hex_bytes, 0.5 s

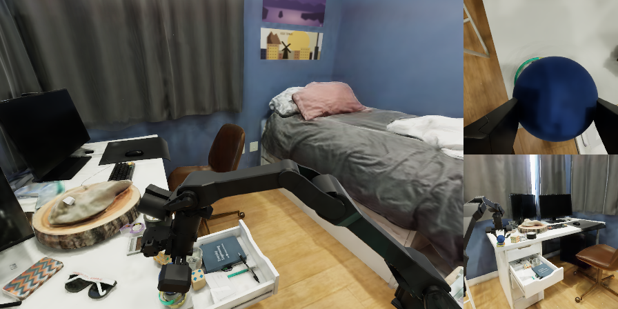R -149 459 353, -30 95 -5, -12 1 99, 47. Camera 537, -1 39 92, 100 2 0

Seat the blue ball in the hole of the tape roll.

7E98108497FA7FE7FD89D
